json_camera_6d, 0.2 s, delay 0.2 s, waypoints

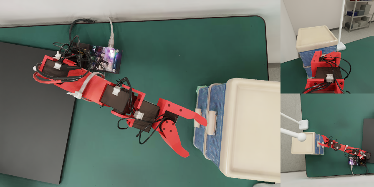R 69 52 265, 90 37 23, -38 92 -1, 37. Camera 432, -5 -4 -100
{"arm": {"position": [0.069, 0.052, 0.265], "rotation": [0.213, 0.080, -0.974, -0.383, 0.924, -0.008], "gripper": 0.037}}

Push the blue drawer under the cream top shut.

{"arm": {"position": [0.050, 0.050, 0.250], "rotation": [0.192, 0.081, -0.978, -0.403, 0.915, -0.003], "gripper": 0.046}}
